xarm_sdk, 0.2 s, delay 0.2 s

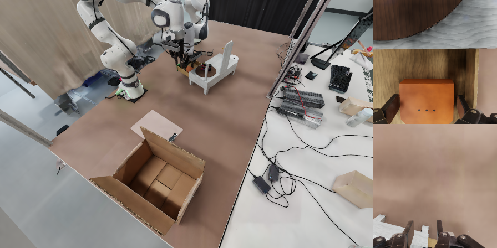R 322 -325 272, 0 0 -100, -100 -2 0, 36. L 278 -110 84, 1 -1 -100, -26 -96 1, 81. Camera 853 -1111 864, -31 50 -81, 86 51 -2
right.set_servo_cartesian([321.7, -324.7, 272.5, 179.8, -0.1, -89.1])
right.set_gripper_position(349)
left.set_servo_cartesian([277.8, -110.4, 83.6, 179.6, -0.7, -15.3])
left.set_gripper_position(777)

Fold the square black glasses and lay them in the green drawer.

right.set_servo_cartesian([321.7, -324.8, 272.5, 179.9, -0.1, -89.2])
right.set_gripper_position(346)
left.set_servo_cartesian([275.1, -88.9, 135.8, 180.0, 0.0, -18.2])
left.set_gripper_position(351)
